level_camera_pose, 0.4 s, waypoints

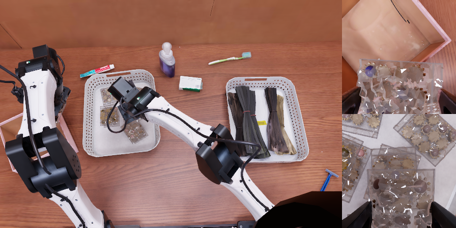R -132 831 407, -21 90 38, 86 -1 50, 52. L -378 742 358, -35 94 -3, 18 9 98, 72. Camera 896, 0 91 42, 100 0 0
R467708352479590538586499550052 L406686340465594497518509598072

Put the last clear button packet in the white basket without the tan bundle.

R465716355474588540583499555017 L415687346469595509543506590031
